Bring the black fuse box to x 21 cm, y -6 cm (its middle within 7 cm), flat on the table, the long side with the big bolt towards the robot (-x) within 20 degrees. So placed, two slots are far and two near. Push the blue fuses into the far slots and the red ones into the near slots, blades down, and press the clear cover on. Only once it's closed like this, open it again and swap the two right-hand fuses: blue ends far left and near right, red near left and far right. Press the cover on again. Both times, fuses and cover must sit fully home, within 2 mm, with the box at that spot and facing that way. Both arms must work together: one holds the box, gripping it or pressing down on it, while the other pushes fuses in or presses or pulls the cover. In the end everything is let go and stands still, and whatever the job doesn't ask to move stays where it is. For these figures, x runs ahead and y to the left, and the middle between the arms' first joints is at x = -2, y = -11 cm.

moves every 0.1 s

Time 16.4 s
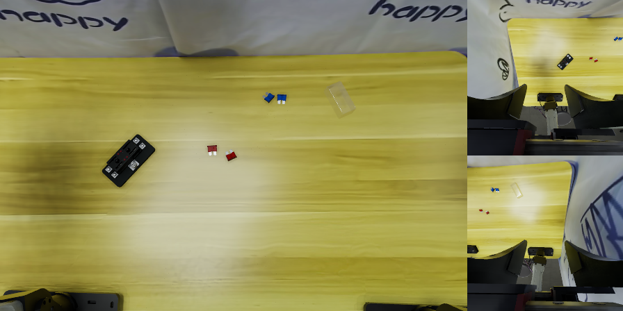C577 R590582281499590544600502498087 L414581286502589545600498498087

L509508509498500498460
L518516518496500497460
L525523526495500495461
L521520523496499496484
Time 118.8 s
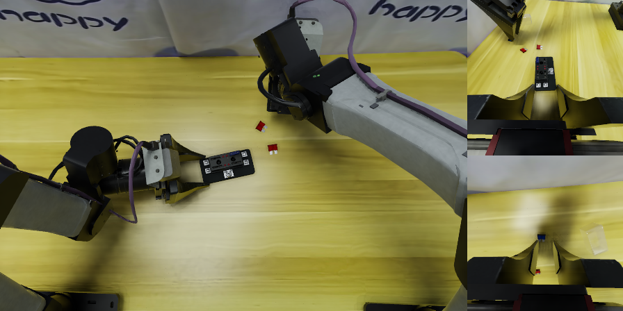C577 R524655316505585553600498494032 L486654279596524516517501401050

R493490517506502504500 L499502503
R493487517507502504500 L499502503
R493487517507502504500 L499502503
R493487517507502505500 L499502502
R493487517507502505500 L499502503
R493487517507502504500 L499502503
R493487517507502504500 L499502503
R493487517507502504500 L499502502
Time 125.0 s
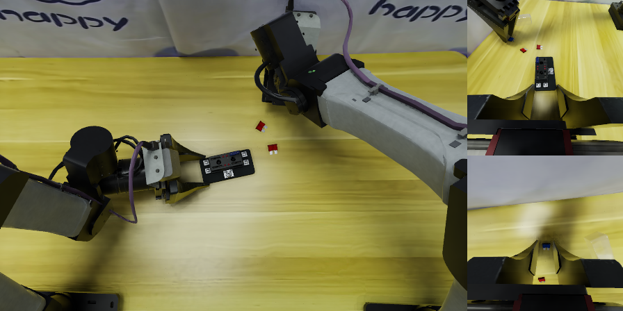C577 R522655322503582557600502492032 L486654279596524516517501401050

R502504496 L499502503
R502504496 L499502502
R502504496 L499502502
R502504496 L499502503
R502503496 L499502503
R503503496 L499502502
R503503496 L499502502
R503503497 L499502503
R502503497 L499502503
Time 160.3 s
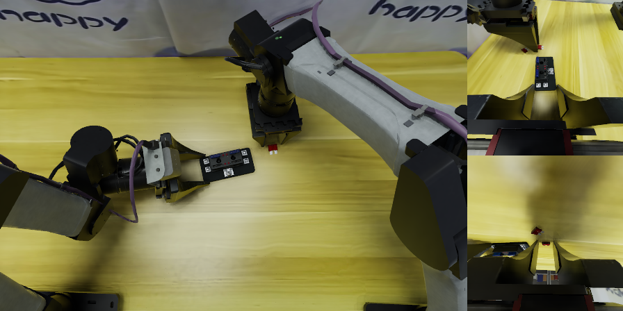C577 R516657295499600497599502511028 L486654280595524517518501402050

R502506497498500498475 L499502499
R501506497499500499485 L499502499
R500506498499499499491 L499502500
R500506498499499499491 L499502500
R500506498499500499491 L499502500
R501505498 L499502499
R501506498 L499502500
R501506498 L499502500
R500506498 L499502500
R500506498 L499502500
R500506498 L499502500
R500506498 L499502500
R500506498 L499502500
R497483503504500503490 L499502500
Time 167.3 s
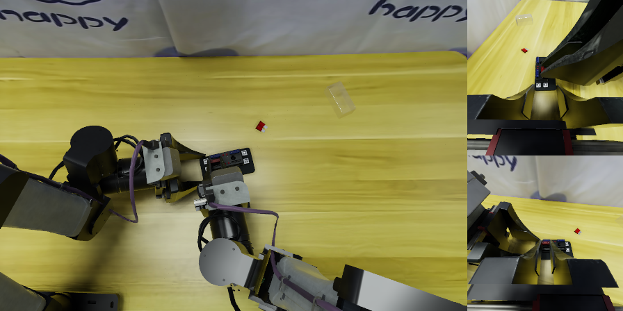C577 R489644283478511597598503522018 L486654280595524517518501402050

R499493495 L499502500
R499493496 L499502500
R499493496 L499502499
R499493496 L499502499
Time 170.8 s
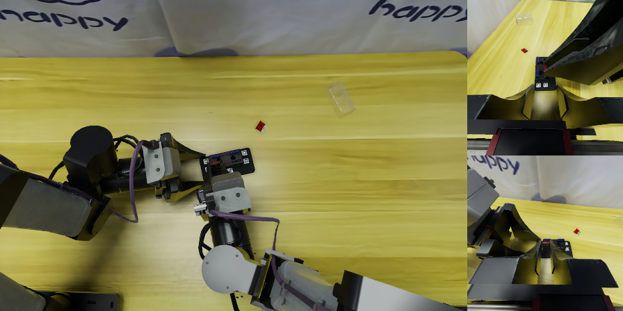C577 R489643281478509597597502522018 L486654280595524517518501402050

L499502500
L499502500
L499502500
L499502500
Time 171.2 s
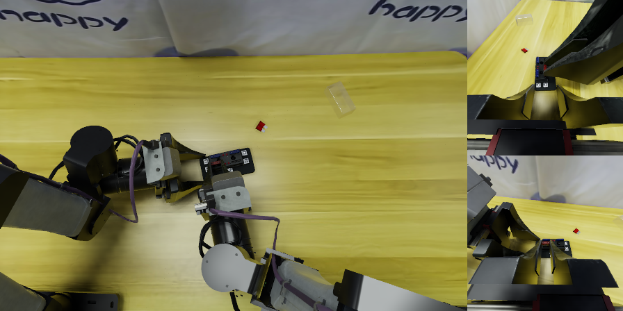C577 R489644282478510597598502522018 L486654280595524517518501402050

L499502500
L499502499
L499502499
L499502500
L499502500
L499502500
L499502499
L499502500
L499502500
L499502499
L499502499
L499502500
R500505499500500499490 L499502500
R501510499499500498490 L499502500
R501513499499500497490 L499502500
R502517499499500496490 L499502499
R503520498498499495490 L499502499
R504522498498499494490 L499502499
R505522498498500494490 L499502500
R505521498498500494490 L499502500
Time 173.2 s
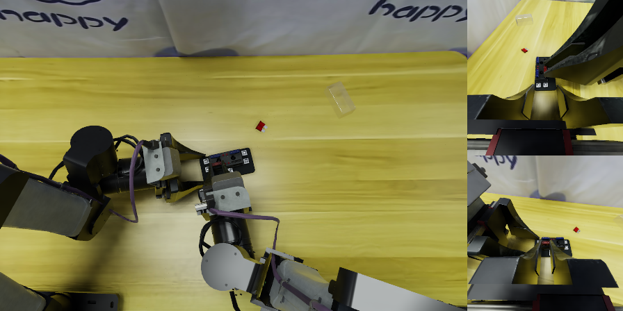C577 R490645281478511597598500522018 L486654280595524517518501402050

R506522497498500494490 L499502500
R506522497498499493490 L499502500
R507523497498499493490 L499502500
R507522497498499493490 L499502500
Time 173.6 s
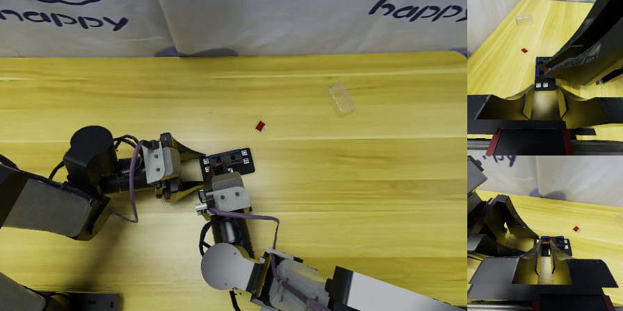C577 R490646281478511597598500522018 L486654280595524517518501402050

R507522497498500493490 L499502500
R507521497498500493490 L499502500
R507521497498500493490 L499502499
R507521497498499493490 L499502500
R507521497498499493490 L499502500
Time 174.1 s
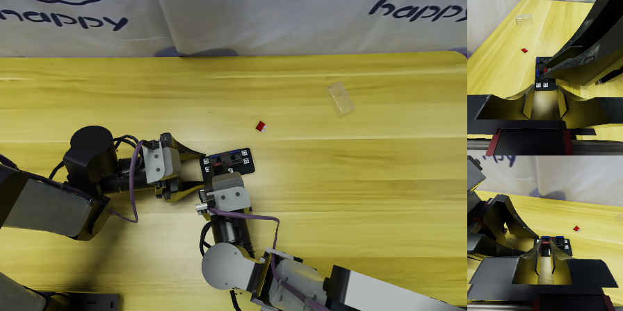C577 R490647282478511597598500522018 L486654280595524517518501402050

R507520496498499493490 L499502500
R507519496497500492490 L499502500
R506514497498500493490 L499502500
R506514497498500493490 L499502500
R505508497499500495490 L499502500
R503503498499500498490 L499502500
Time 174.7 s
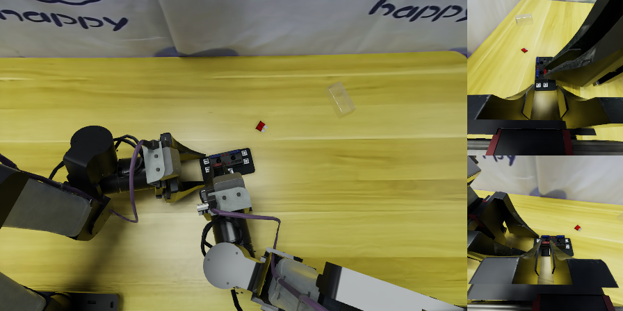C577 R490648282478511597598501522018 L486654280595524517518501402050

R503502498499500498514 L499502500
R503502499499500498507 L499502500
R502501498500500498505 L499502500
R502500499 L499502500
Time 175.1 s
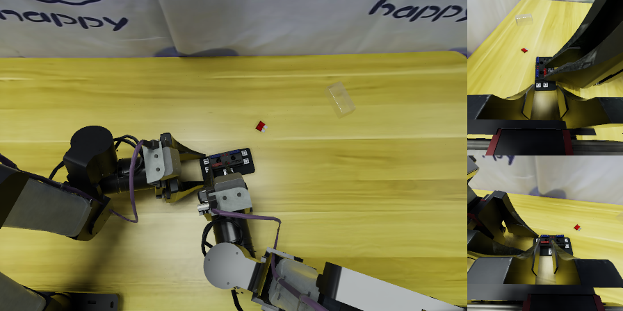C577 R490648282478511597598501522025 L486654280595524517518501402050

R505479508502503505500 L499502500
R509458519503506510500 L499502500
R513445531504507510500 L499502500
R515432541505508510500 L499502500
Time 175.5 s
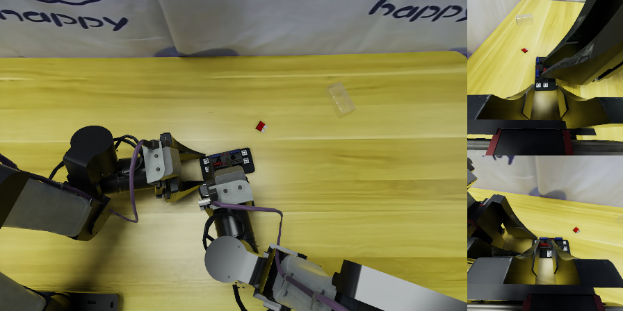C577 R492645285478513597598500522025 L486654280595524518518501402050

R516437537506510511508 L499502499
R512452537503507503508 L499502499
R501471531499501493505 L499502499
R498481532496497487500 L499502499
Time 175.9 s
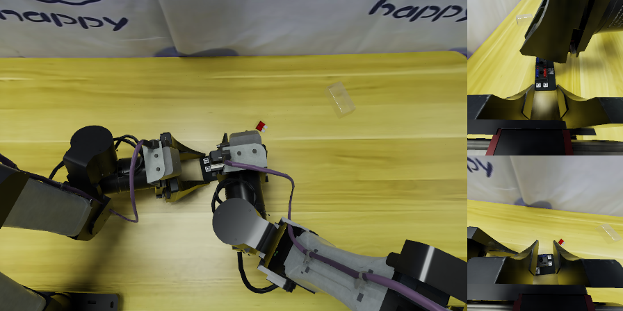C577 R499641296488516598599494513032 L486654280595524518518501402050

R501483534494496485500 L499502499
R503484531492494485500 L499502499
R503484527491493486500 L500502499
R506483525489493487500 L500502499
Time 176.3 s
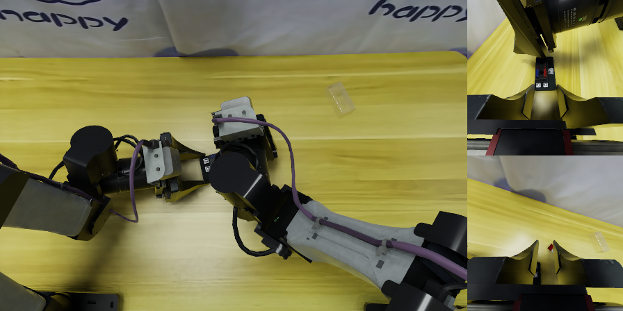C577 R505647304491533594595474518032 L486654280595524518518501402050

R508482524488493488500 L499502499
R512481522487493488500 L499502499
R514480519487493489500 L499502499
R515479516486492490500 L499502499
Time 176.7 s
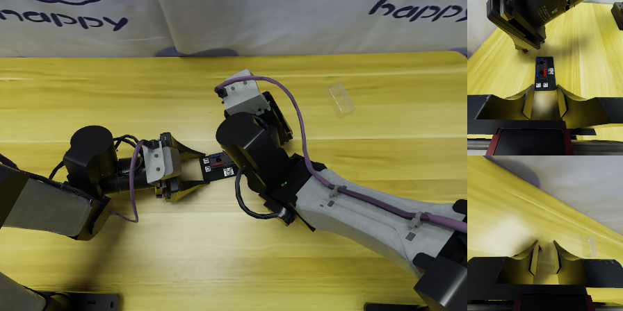C577 R513652309496553585588461528032 L486654280595524518518501402050

R515478514485492491500 L499502499
R515476512484492493500 L499502499
R516475509483492493500 L499502499
R516475505482492494500 L499502499
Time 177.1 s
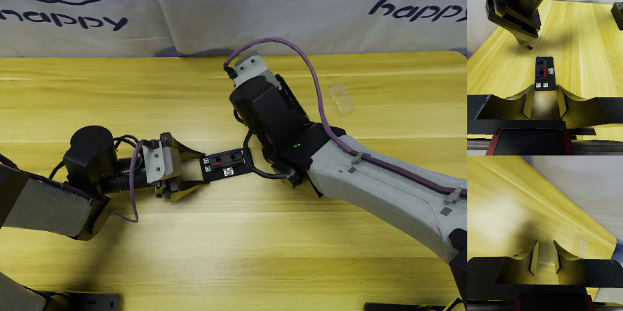C577 R522653311501570571581458540032 L486654280595524518518501402050

R515475502481492495500 L499502499
R510472500480491496500 L499502499
R507472499479490497500 L499502499
R500473497478489498500 L499502499
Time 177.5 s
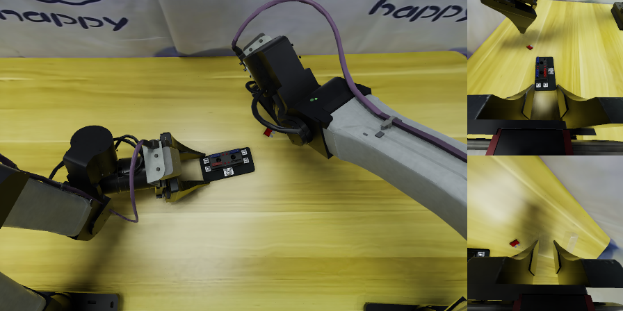C577 R527649311502584554576464554032 L486654280595524518518501402050

R497479494476489498500 L499502499
R483481492476486499500 L500502499
R470479491476484500500 L499502499
R459479490479482502500 L499502499
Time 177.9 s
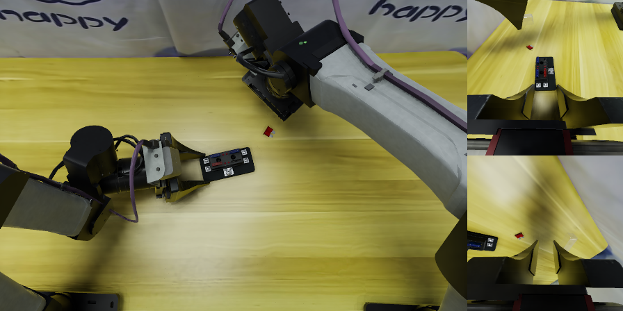C577 R522645312500595533569476568032 L486654280595524518518501402050

R455480487481482502500 L499502499
R460483482484484502500 L499502499
R464490478485485501500 L499502499
R471496477485487501500 L499502499
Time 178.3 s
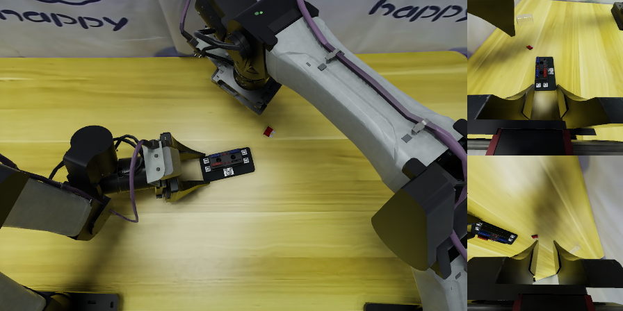C577 R510645310496599517559489580032 L486654280595524518518501402050

R481501482488491500500 L500502499
R489504486491494500500 L500502499
R495504489494496500500 L499502499
R495502494496497501500 L499502499
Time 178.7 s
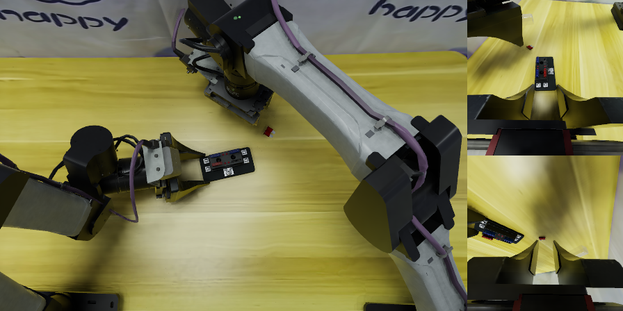C577 R509650306500600505555496583032 L486654280595524518518501402050

R493502497498497502500 L499502499
R492502499498497502500 L499502499
R492500500499497502500 L499502499
R491496501500498503500 L499502499
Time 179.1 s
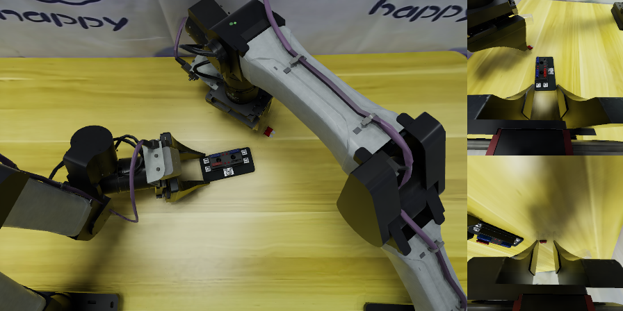C577 R509654304502600501555498584032 L486654280595524518518501402050

R492494500501498503500 L499502499
R491494501501498503500 L499502499
R492496501501498503500 L499502499
R492499500500498502500 L500502499
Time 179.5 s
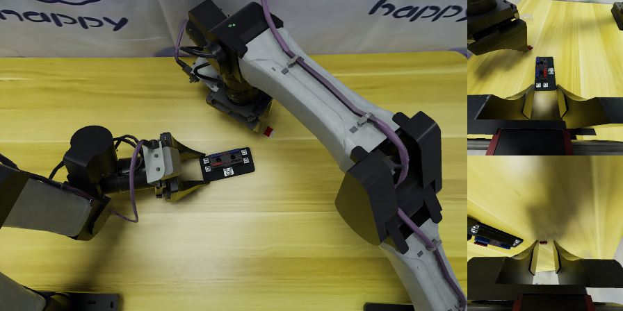C577 R509655304503600500555498584032 L486654280595524518518501402050

R492497500500498503500 L499502499
R492495501501498503500 L499502499
R491491502502498504500 L499502499
R491490502502498504500 L499502499
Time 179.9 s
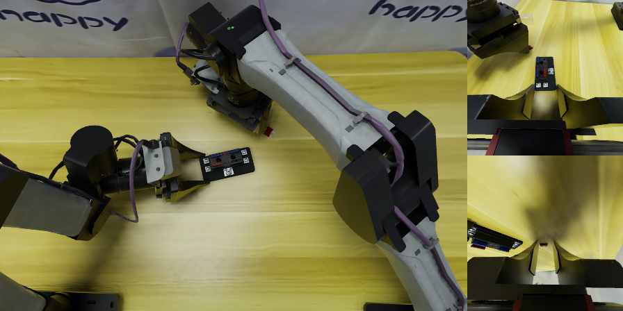C577 R510657304503600499554499584032 L486654280595524518518501402050

R491490502502498504500 L500502499
R491490502502498504500 L499502499
R491490502502498504500 L499502499
R492491502502498503500 L499502499
R493491503502499503500 L499502499
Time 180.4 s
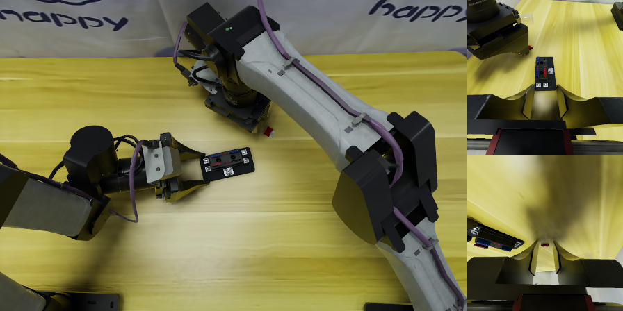C577 R508656304502600499553500585032 L486654280595524518518501402050

R495491503502500502500 L499502499
R498494502 L499502499
R500496501 L499502499
R501497500 L499502499
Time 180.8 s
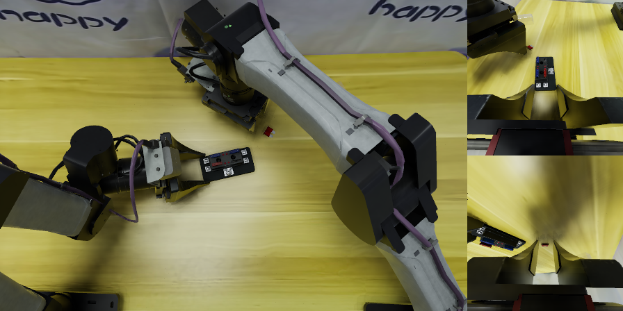C577 R507655304500600500553500585032 L486654280595524518518501402050

R501498500 L499502499
R502499499 L499502499
R502499499 L499502499
L499502499
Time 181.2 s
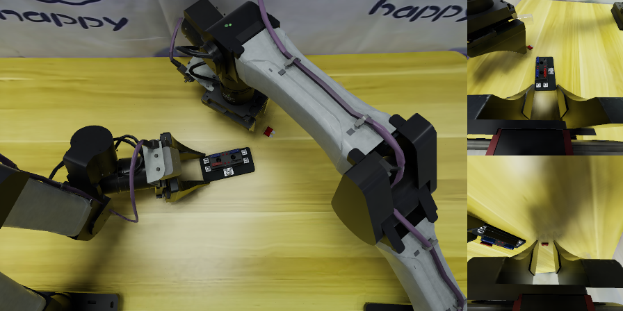C577 R507655304500600500553500585032 L486654280595524518518501402050

L499502499
L499502499
L499502499
R503482502504501503500 L499502499
R506464503508502506500 L499502499
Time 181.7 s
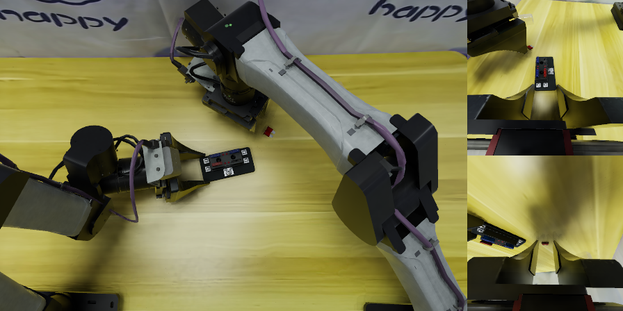C577 R508654303501600500553500585032 L486654280595524518518501402050

R508472500506502505500 L499502499
R505484503506502505500 L499502499
R504504504504502503500 L499502499
R505516502 L500502499
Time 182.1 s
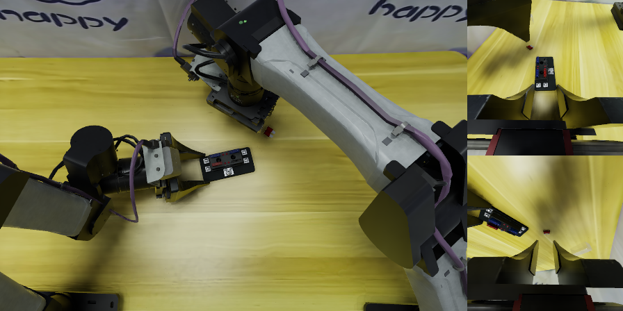C577 R510648301499600502553499585032 L486654280595524518518501402050

R503517504500502500500 L499502499
R500511507 L499502499
R500511508501502501500 L499502499
R501514507 L499502499
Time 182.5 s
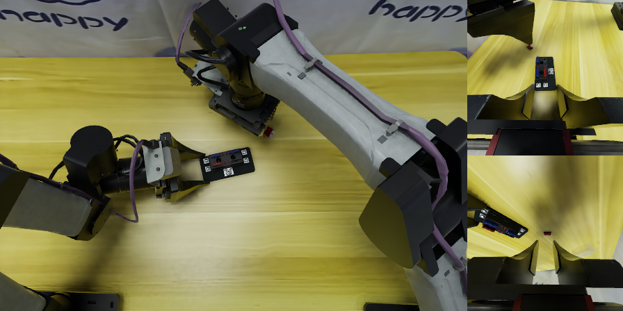C577 R511649300499600502553499585032 L486654280595524518518501402050

R502517505500502499500 L499502499
R502520505 L499502499
R502520504499502499500 L499502499
R503520504 L500502499
R503520503 L499502499
R503520503 L499502499
R503520503 L499502499
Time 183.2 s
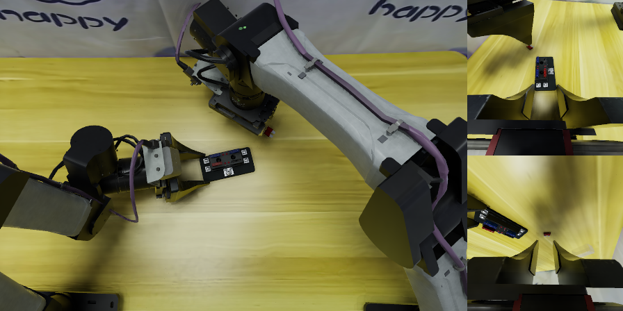C577 R510650301499600502553499585032 L486654280595524518518501402050

R503520503 L499502499
R503518502 L499502499
R502512502 L499502499
R501505502 L499502499
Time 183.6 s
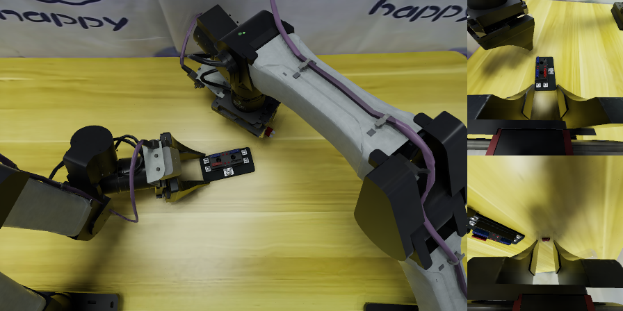C577 R511655301500600500554500584032 L486654280595524518518501402050

R499499501 L500502499
R499498501 L499502499
R500498500 L499502499
R500498500 L499502499
R500498500 L499502499
R500498500 L499502499
R500498500 L500502499
R500498500 L499502499
R500498500 L499502499
R500498500 L499502499
R500498500 L499502499
R500498500 L499502499
R500498500 L499502499
L499502499
L499502499
L500502499
L499502499
R500501500 L499502499
R500504501 L499502499
R500504501 L499502499
R500504500 L499502499
R500504501 L499502499
R500504501 L499502499
R500504500 L499502499
R500504501 L499502499
R500504501 L499502499
R500504500 L499502499
R500504500 L499502499
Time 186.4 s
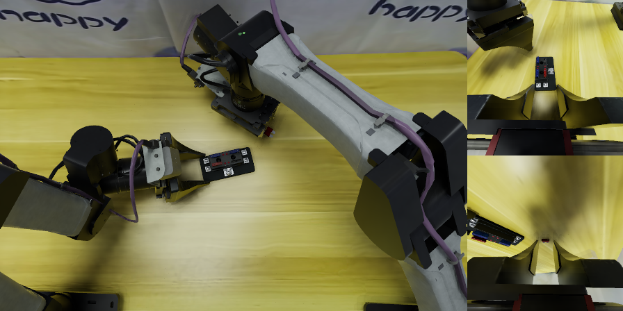C577 R511655301500600501555499584032 L486654280595524518518501402050

R500504500 L499502499
R501503500 L499502499
R501503499 L499502499
R501502499 L499502499
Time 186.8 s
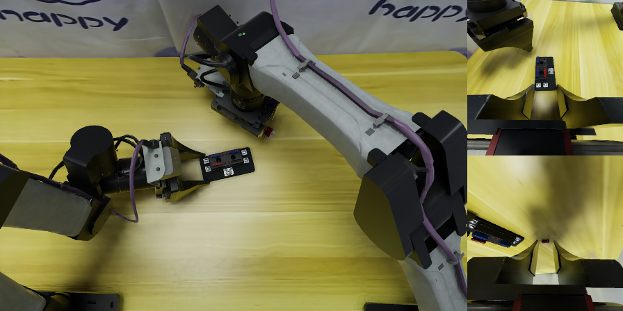C577 R511656302500600501555499584032 L486654280595524518518501402050

R501502499 L499502499
L499502499
L499502499
R501503499 L499502499
R501505499499500499500 L499502499
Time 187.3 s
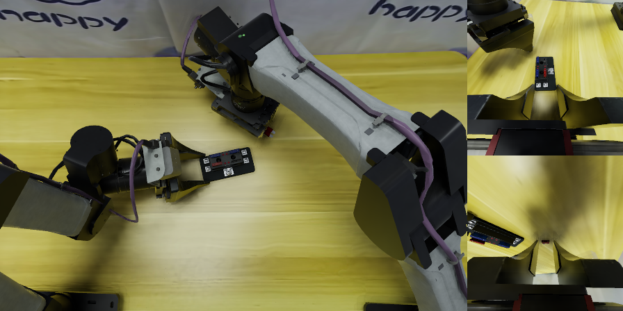C577 R511656301500600501555499584032 L486654280595524518518501402050

R501507499498500499500 L499502499
R501506499 L499502499
R501505500499500499500 L499502499
R501505500 L499502499
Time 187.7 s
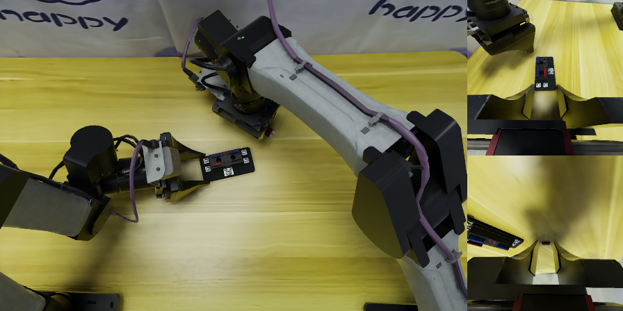C577 R512658301501600500555500584032 L486654280595524518518501402050

R501505500 L499502499
R501505500 L500502499
R500505499 L499502499
R500505499 L499502499
R500505499 L499502499
R500505500 L499502499
R500505500 L499502499
R500505499 L499502499
R500505499498500499475 L499502499
R500505499498500499475 L499502499
R500505499498500499485 L499502499
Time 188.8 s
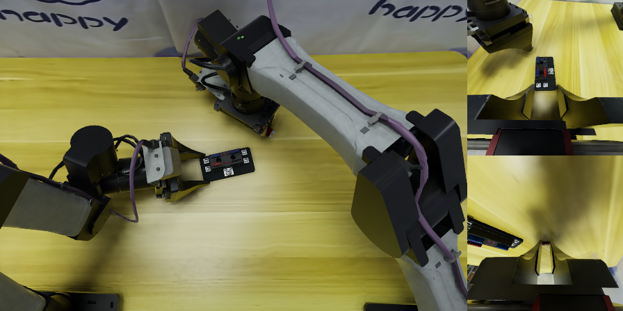C577 R512658301501600500555499584018 L486654280595524518518501402050

R500505499499500499491 L499502499
R500504499499500500491 L499502499
R500505499499500500491 L499502499
R500505499 L499502499
R500504499 L499502499
R500505499 L500502499
R500505499 L499502499
R500504499 L499502499
R500505499 L499502499
R500504499 L500502498
R500504499 L499502499
R497482504504500503490 L499502499
